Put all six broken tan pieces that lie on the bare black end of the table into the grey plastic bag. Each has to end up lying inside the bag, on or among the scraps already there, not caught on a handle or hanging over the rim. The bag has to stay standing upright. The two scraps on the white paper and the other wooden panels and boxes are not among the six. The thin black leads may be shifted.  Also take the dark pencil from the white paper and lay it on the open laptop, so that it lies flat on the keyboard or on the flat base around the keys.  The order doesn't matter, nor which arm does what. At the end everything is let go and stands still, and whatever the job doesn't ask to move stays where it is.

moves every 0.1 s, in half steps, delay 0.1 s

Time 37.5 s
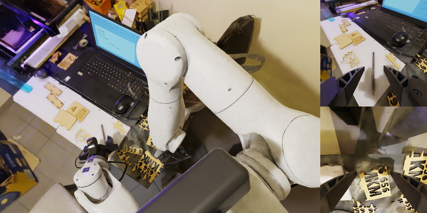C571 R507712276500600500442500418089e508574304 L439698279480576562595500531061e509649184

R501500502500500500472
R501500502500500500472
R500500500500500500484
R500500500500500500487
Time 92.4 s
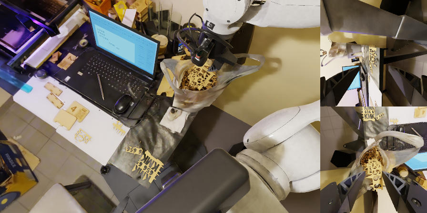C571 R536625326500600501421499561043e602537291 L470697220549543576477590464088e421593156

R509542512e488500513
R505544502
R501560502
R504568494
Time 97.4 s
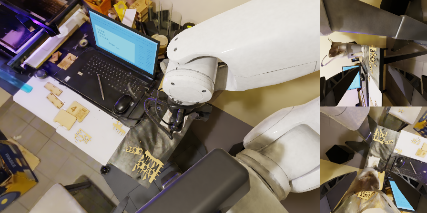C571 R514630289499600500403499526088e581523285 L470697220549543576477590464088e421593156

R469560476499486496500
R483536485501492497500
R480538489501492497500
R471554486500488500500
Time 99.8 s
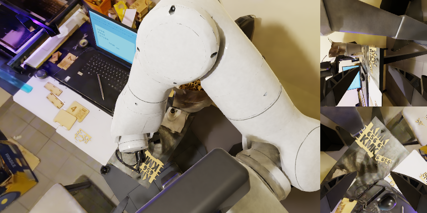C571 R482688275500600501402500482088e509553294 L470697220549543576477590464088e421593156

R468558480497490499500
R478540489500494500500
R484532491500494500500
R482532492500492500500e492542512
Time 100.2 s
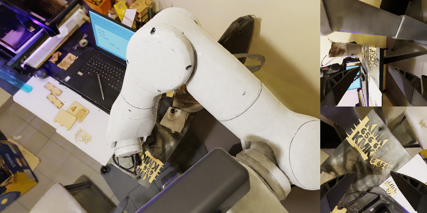C571 R477698272500600500403500476088e505563296 L470697220549543576477590464088e421593156

R484532491500494500500e493544516
R485526489498498501500
R486520493
R491516495500496500500
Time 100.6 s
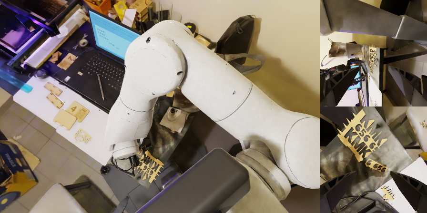C571 R474703271500600500404500473088e503570297 L470697220549543576477590464088e421593156

R494514496
R496512495e502518510
R496510495500498500500e503520512
R493510494
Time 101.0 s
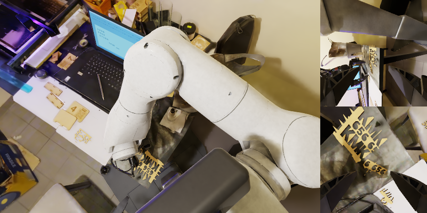C571 R473706271500600501404501470088e502573297 L470697220549543576477590464088e421593156

R492510497498498501500
R495508498
R499504498
hold
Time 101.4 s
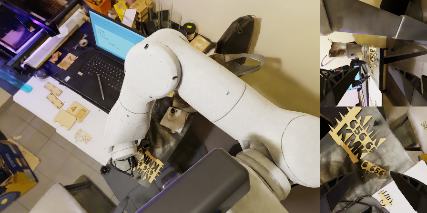C571 R472707270500600500405500470088e502575297 L470697220549543576477590464088e421593156

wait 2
R499510498
R497516499
R498514501
R498512501
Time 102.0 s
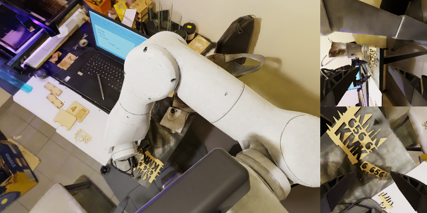C571 R472709270500600500405500470088e502576297 L470697220549543576477590464088e421593156

R498512501
R499512498
R499510498
R499508498
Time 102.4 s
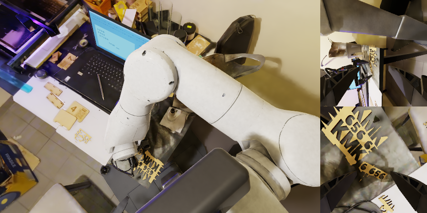C571 R472711270500600500405500470088e501578297 L470697220549543576477590464088e421593156

R498508501
R498506501
hold
hold
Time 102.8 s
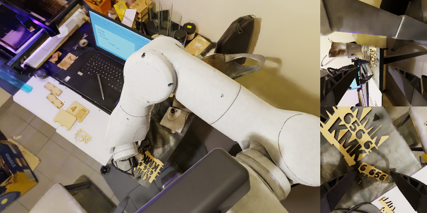C571 R472712270500600500405500470088e501579296 L470697220549543576477590464088e421593156

hold
R499502498500500500472
R499502498500500500472
R500502500500500500484
R500502500500500500485
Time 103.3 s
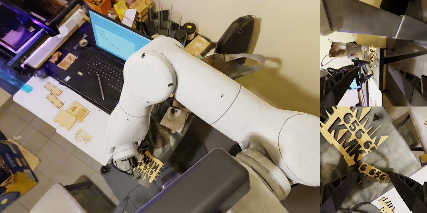C571 R472712270500600500405500470076e501578297 L470697220549543576477590464088e421593156

R500502500500500500485
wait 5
R500478500
R500456500
R511422506501506502490
R526402511500512500490
R540396519500518500490
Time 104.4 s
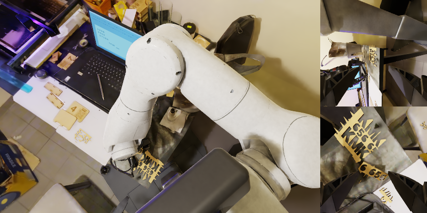C571 R474701271500600500404500472076e505570298 L470697220549543576477590464088e421593156

R545400521501520502490
R552402522500520500490
R553402524500522500490
R553402524501522502490
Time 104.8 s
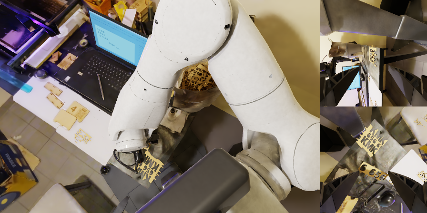C571 R484681275501600500401501487076e518552304 L470697220549543576477590464088e421593156

R552402522499522503490
R552404522499522503490e606420490
R553404524501522502490e611424477
R554404528503522501490
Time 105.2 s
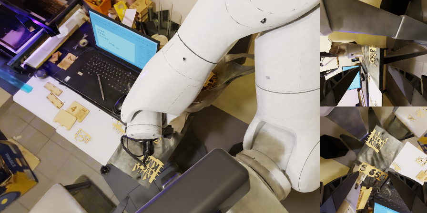C571 R495662280501600500400501503076e539537305 L470697220549543576477590464088e421593156

R551404525501522502490
R551404525501522502490
R551404525501522502490
R552406529500524504490
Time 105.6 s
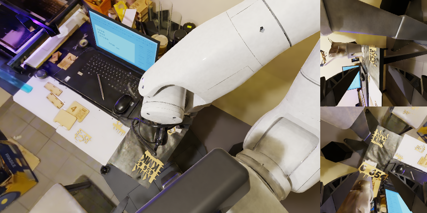C571 R507642285502600500402502519076e565528299 L470697220549543576477590464088e421593156

R553410535500524504490e628502449
R552424550499526503490e612514453
R555432566501526502490
R544454566501522504490
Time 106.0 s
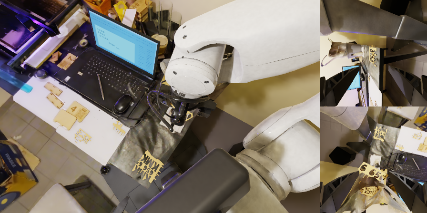C571 R520625294502600500407502536076e589529291 L470697220549543576477590464088e421593156

R532474563500518504490
R532482558499518503490
R519488536501512502490e514500481
R516494539501510502490e503492481
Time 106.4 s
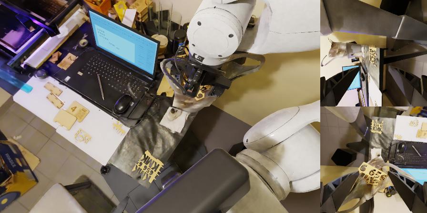C571 R527620306500600500412500547076e600534288 L470697220549543576477590464088e421593156

R526496559500512500490
R529496568500514500490
R518498540500510500490
R517506538498510501490e493492494
